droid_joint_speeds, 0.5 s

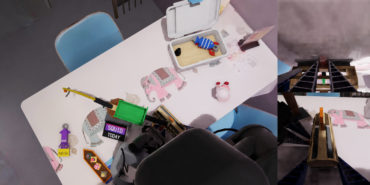R joints 61 -17 24 -114 1 -15 -93, 120 -176 32, 85 15 -51, 17 -99 -1, 64. L joints -7 14 -52 -111 22 65 -64, 173 -119 16, 9 -55 -83, 99 17 0, 25. Camera 174 7 1014, 20 -13 -97, -55 -83 0

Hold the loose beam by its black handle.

[0.00, 0.00, 0.00, 0.00, 0.00, 0.00, 0.00, 0.51, 0.05, 0.13, 0.03, -0.16, 0.05, 0.03, 0.00, 0.73]
